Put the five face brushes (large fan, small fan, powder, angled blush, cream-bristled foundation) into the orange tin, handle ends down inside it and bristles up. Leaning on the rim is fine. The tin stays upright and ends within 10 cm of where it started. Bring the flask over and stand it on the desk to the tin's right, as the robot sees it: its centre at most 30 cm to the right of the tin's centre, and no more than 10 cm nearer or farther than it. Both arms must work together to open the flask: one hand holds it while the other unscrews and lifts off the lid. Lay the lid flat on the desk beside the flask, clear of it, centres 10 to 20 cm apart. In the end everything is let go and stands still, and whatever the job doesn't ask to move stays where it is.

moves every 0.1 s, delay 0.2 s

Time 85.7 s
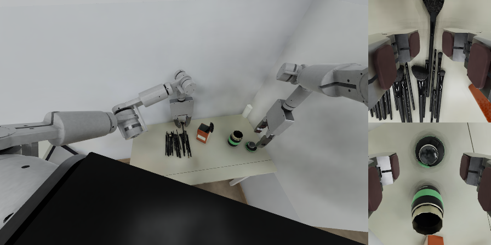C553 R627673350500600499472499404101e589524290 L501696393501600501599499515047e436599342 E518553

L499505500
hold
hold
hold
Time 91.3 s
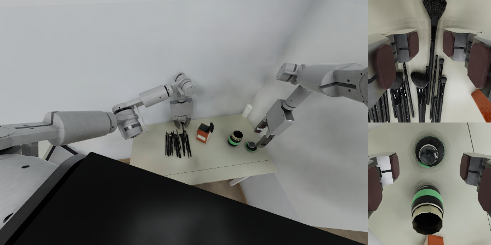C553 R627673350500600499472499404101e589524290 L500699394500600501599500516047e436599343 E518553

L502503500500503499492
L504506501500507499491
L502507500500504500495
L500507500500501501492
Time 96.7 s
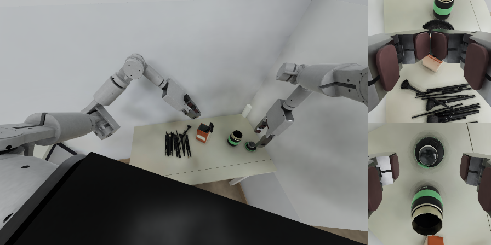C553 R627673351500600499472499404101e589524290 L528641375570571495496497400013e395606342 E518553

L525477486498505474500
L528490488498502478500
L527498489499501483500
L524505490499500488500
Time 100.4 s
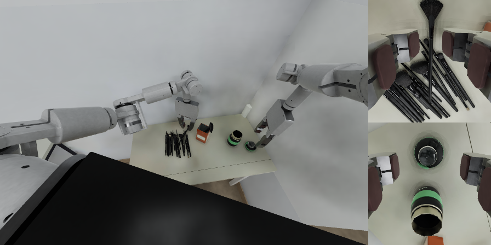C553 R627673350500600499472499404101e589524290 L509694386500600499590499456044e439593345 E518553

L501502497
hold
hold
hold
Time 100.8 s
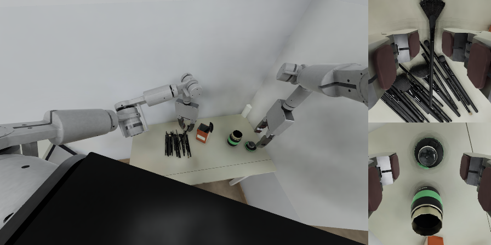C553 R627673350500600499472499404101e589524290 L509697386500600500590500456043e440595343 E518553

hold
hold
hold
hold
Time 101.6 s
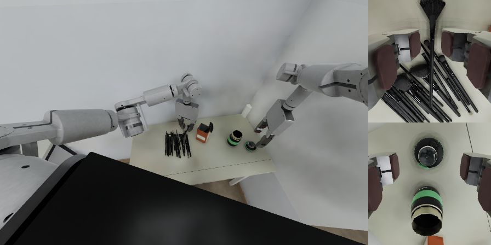C553 R627673350500600499472499404101e589524290 L509697386500600500590500456044e440595343 E518553

hold
hold
hold
hold
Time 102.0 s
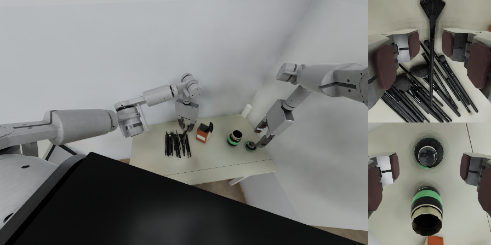C553 R627673350500600499472499404101e589524290 L509697386500600500590500456045e440595343 E518553

hold
hold
hold
hold
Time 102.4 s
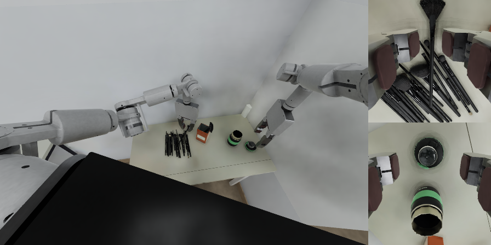C553 R627673350500600499472499404101e589524290 L509697386500600500590500456044e440595343 E518553

hold
hold
hold
hold
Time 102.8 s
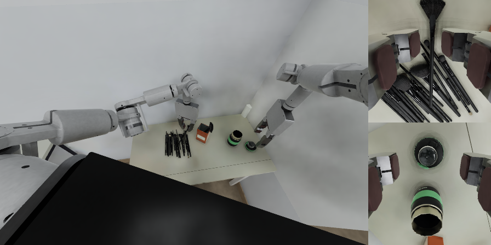C553 R627673350500600499472499404101e589524290 L509697386500600500590500456043e440595343 E518553

hold
hold
hold
hold
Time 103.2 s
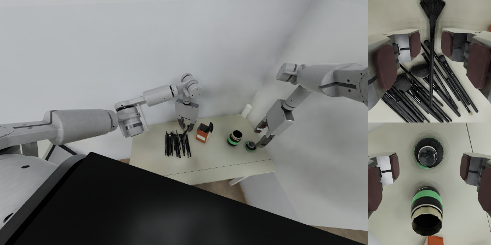C553 R627673350500600499472499404101e589524290 L509697386500600500590500456044e440595343 E518553

hold
hold
hold
hold
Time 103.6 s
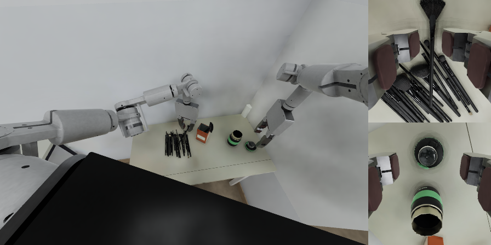C553 R627673350500600499472499404101e589524290 L509697386500600500590500456045e440595343 E518553

hold
hold
hold
hold
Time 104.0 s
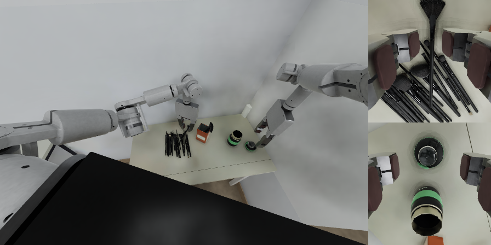C553 R627673350500600499472499404101e589524290 L509697386500600500590500456044e440595343 E518553

hold
hold
hold
hold
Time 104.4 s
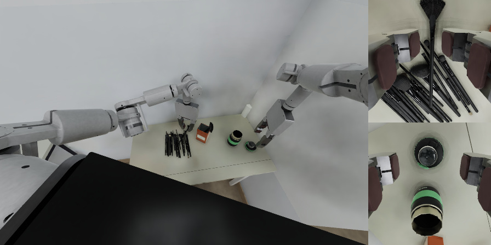C553 R627673350500600499472499404101e589524290 L509697386500600500590500456043e440595343 E518553

hold
hold
hold
hold
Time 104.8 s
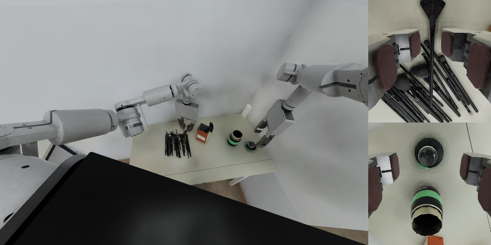C553 R627673350500600499472499404101e589524290 L509697386500600500590500456044e440595343 E518553

hold
hold
hold
hold
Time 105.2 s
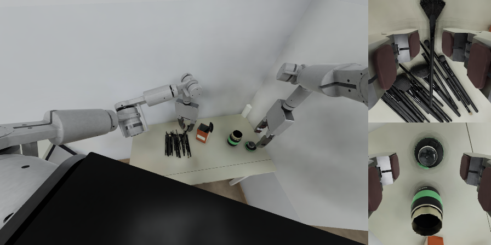C553 R627673350500600499472499404101e589524290 L509697386500600500590500456045e440595343 E518553

hold
hold
hold
hold
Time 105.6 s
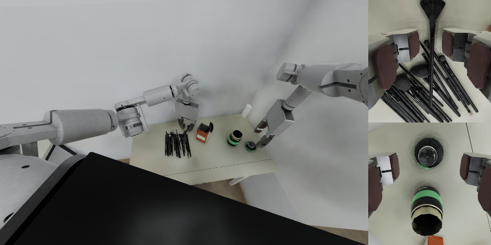C553 R627673350500600499472499404101e589524290 L509697386500600500590500456044e440595343 E518553

hold
hold
L504508505501500500494
L509515510
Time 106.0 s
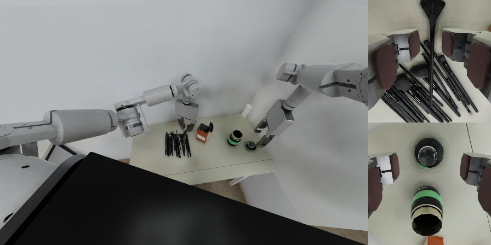C553 R627673350500600499472499404101e589524290 L509697386500600500590500456043e440595343 E518553

L506513506
L502509500499501500492
L499506500500501500492
L499505500
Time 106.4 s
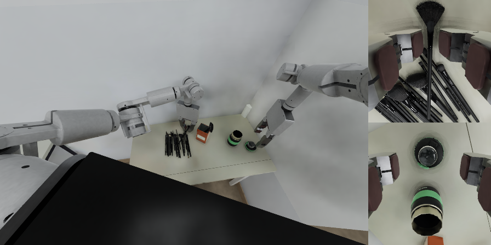C553 R627673350500600499472499404101e589524290 L511702388500600499590500456027e443594342 E518553

L500504500500500500495
L500502500
L500501500500500500506
hold
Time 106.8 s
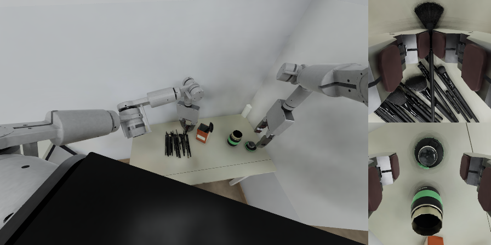C553 R627673350500600499472499404101e589524290 L511703388501600500589499455022e443594342 E518553

L500501500500500500492
L500502500500500500492
hold
hold
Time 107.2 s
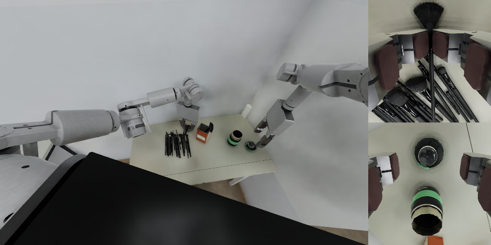C553 R627673350500600499472499404101e589524290 L511704389501600500589499455015e443595342 E518553

hold
hold
hold
hold
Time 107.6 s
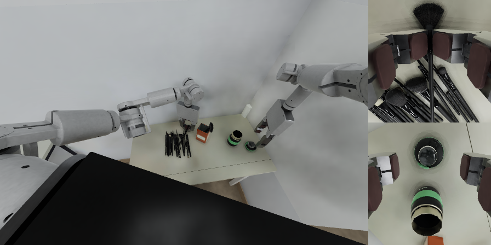C553 R627673350500600499472499404101e589524290 L511704389501600500589500455014e443595342 E518553

hold
L500500500500500500507
hold
hold
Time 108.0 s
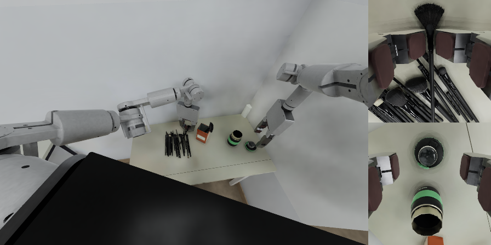C553 R627673350500600499472499404101e589524290 L511704389501600500589500455015e443595342 E518553

L500499500500500500505
hold
hold
hold
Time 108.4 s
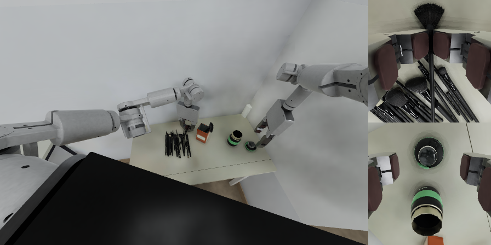C553 R627673350500600499472499404101e589524290 L511704389501600500589500455015e443595342 E518553

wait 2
L500497500
L500493500
L500485500
L501478500
L504477499
L507478496
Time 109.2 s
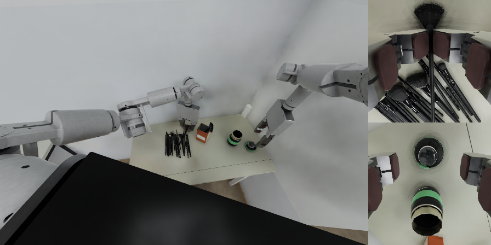C553 R627673350500600499472499404101e589524290 L511701388500600500589500455015e443594342 E518553

L506484496
L504490498
L502496499
hold
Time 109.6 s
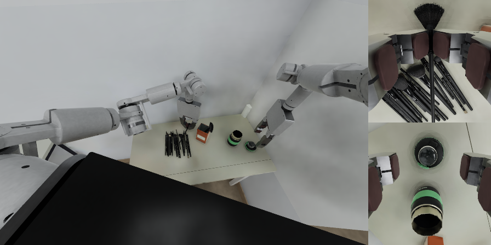C553 R627673350500600499472499404101e589524290 L512694387499600500589500455015e444591343 E518553

hold
hold
L500498500500502500500
L501496499500504500500
L503491498500509499500
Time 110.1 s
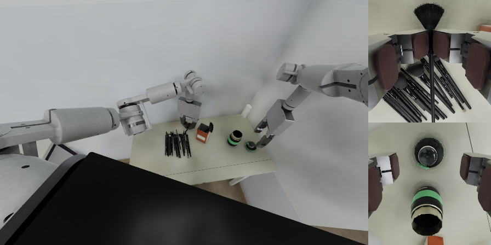C553 R627673350500600499472499404101e589524290 L512693387500600500589500455015e444591343 E518553

L505488497500513499500
L507483496501518499500
L508480494501523499500
L510472493501527495500
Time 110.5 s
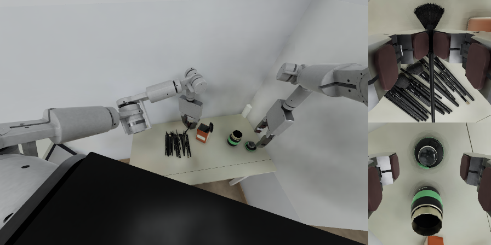C553 R627673350500600499472499404101e589524290 L515689385501600500580499441015e443590344 E518553

L511465492502529490500
L511457492504531483500e454519509
L511451491505533477500e443524506
L511449490507530474500
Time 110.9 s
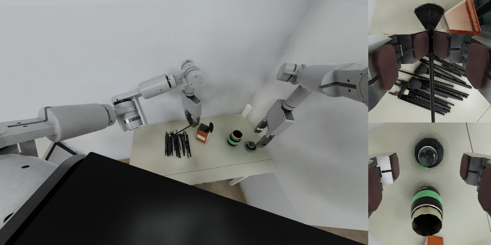C553 R627673350500600499472499404101e589524290 L520675382513599501548494412015e435589347 E518553

L511448490509526473500
L510448489506519472500
L511447489502513471500
L511447490500509470500
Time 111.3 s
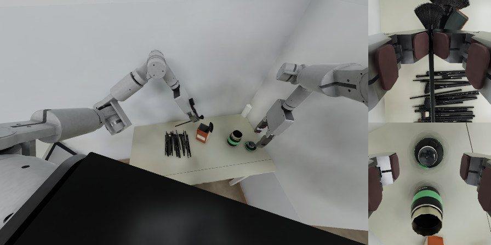C553 R627673351500600499472499404101e589524290 L526653377550587498504495400015e411600346 E518553

L511448490498506469500
L514457490497504470500
L517464489496503471500
L521480489497502474500
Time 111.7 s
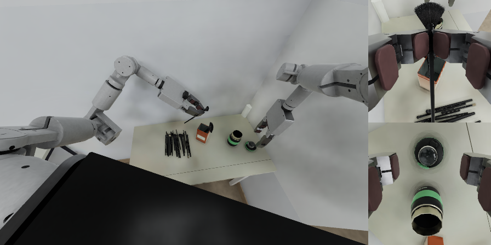C553 R627673351500600499472499404101e589524290 L532630373582556490488499401015e396613336 E518553

L524493491498501476500
L523503491498500480500
L522506492497499484500
L515505495498500490500
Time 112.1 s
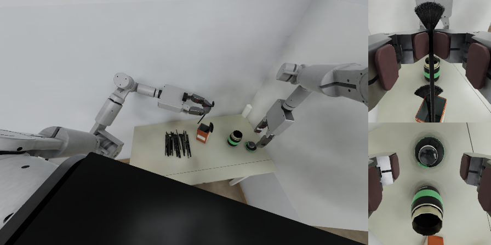C553 R627673351500600499472499404101e589524290 L542621369597521486485504401015e397628320 E518553

L509504497499500494500
L504501498
L501499499
hold
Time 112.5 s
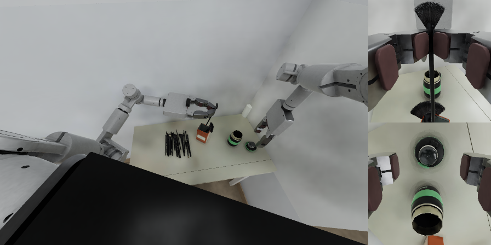C553 R627673351500600499472499404101e589524290 L548623367599507486486505401015e402634313 E518553

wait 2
L501504500
L501508501
L501519502
L502527503
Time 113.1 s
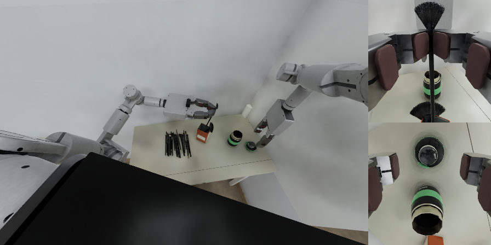C553 R627673351500600499472499404101e589524290 L548624367599507486486505401015e403634312 E518553

L501536504
L499540504
L495543504
L493544504
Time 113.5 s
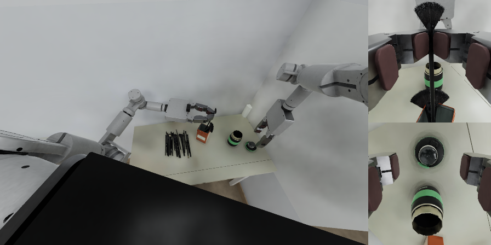C553 R627673351500600499472499404101e589524290 L548637369599507486486505401015e405635311 E518553

L493539504
L494533504
L495525503
L496521502
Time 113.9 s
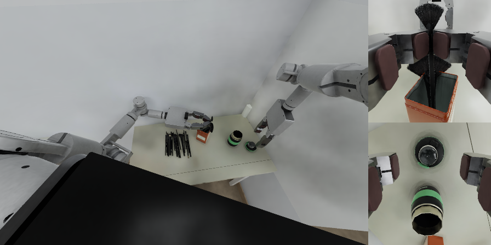C553 R627673351500600499472499404101e589524290 L545656370599507486486505401015e406635310 E518553

L498515501
L498511501
L498505501499500500520
L499501500499500500520
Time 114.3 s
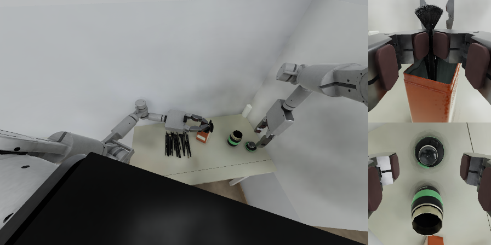C553 R627673351500600499472499404101e589524290 L544664370599507487486504401015e407634312 E518553

L499499500500500500518
L498499500500500500510
hold
hold
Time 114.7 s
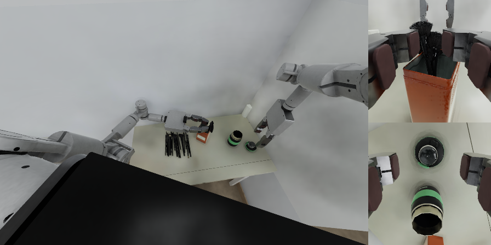C553 R627673351500600499472499404101e589524290 L543665370599507486486504401044e408634312 E518553

hold
hold
hold
hold
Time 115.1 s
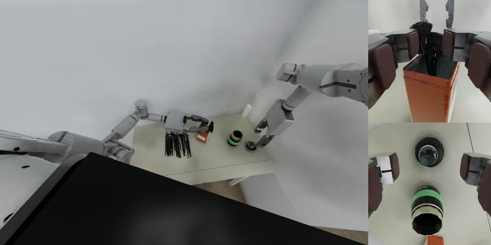C553 R627673351500600499472499404101e589524290 L543664370599507486486504401046e408634312 E518553

hold
hold
hold
hold
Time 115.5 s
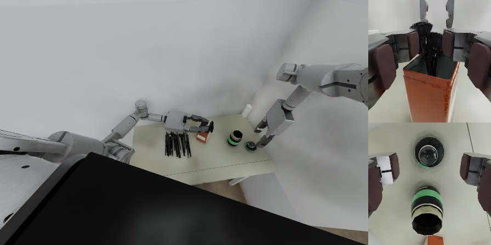C553 R627673351500600499472499404101e589524290 L543664370599507486486504401045e408634312 E518553

hold
hold
hold
hold
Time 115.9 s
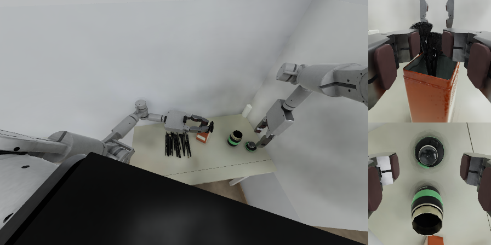C553 R627673351500600499472499404101e589524290 L543664370599507486486504401044e408634312 E518553

hold
hold
hold
hold
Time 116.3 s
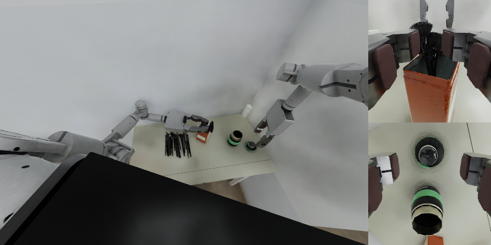C553 R627673351500600499472499404101e589524290 L543664370599507486486504401045e408634312 E518553

hold
hold
hold
hold
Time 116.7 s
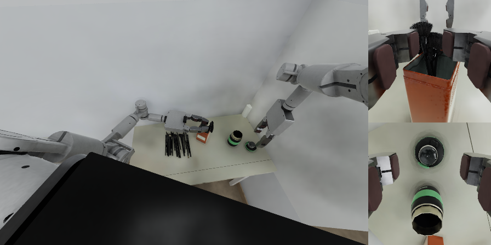C553 R627673351500600499472499404101e589524290 L543664370599507486486504401046e408634312 E518553

hold
hold
hold
hold
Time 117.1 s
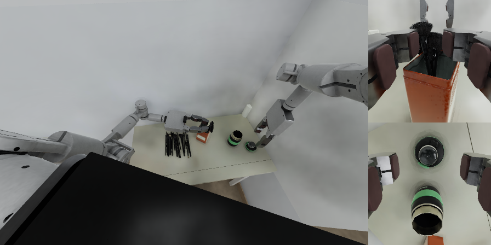C553 R627673351500600499472499404101e589524290 L543664370599507486486504401045e408634312 E518553

hold
hold
L496498501
L492497501
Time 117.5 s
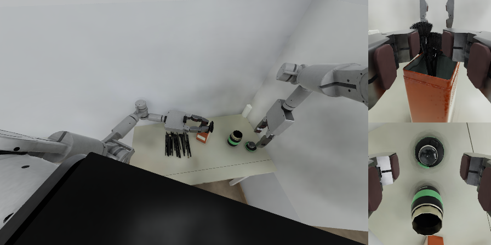C553 R627673351500600499472499404101e589524290 L543664370599507486486504401044e407634312 E518553

L483494503500498500500
L475492504
L467492504499498502500
L464491504497497504500
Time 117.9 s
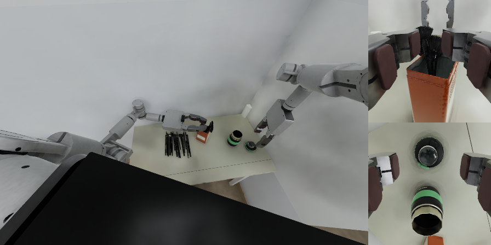C553 R627673351500600499472499404101e589524290 L538662371599506488487503401044e404635310 E518553

L469497498490497512500
L476503493483498520500
L482506490481497524500
L485509489480496526500
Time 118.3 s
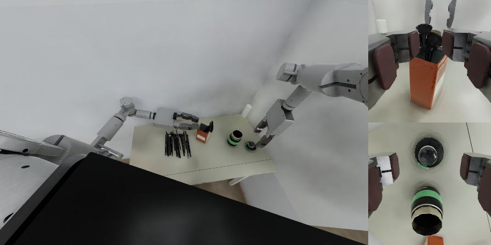C553 R627673351500600499472499404101e589524290 L525659371598517490492488401046e392635306 E518553

L486508488480494526500
L486507490481492527500
L487508490483490527500
L488506492484488526500
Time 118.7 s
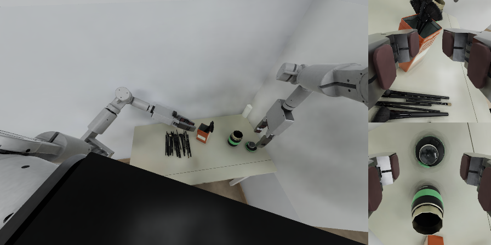C553 R627673351500600499472499404101e589524290 L518664366586549486511455411045e384629314 E518553

L488507494485485526500
L488508497486483526500e532481530
L489509499489480524500e534485523
L490510502491477522500
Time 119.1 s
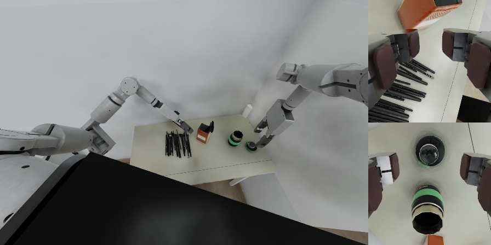C553 R627673351500600499472499404101e589524290 L512668362563576485549446432044e389620328 E518553

L488512503492476521500
L488512504494474521500
L488512504497473521500
L489512503498473520500
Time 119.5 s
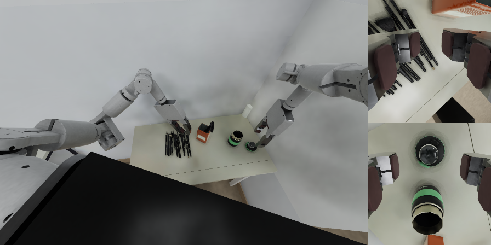C553 R627673351500600499472499404101e589524290 L506674362539592490585460465044e404615336 E518553

L489514503500473518500
L489516503502474516500
L495527500501485510500
L499537499500494505500
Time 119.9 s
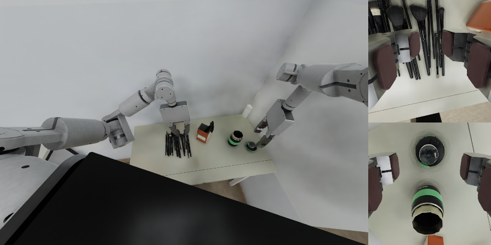C553 R627673351500600499472499404101e589524290 L500680364513599499599487506045e420612338 E518553

L498536499500497502500
L498531499
L498522499e500512488
L498514499e503510490
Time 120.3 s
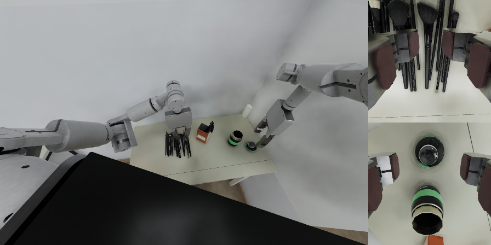C553 R627673351500600499472499404101e589524290 L500693365506600501598494516046e424615334 E518553

L501506498
hold
hold
hold
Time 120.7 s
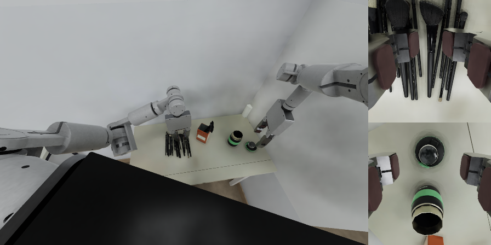C553 R627673351500600499472499404101e589524290 L499698365506600501598494516045e424618332 E518553

hold
hold
hold
hold
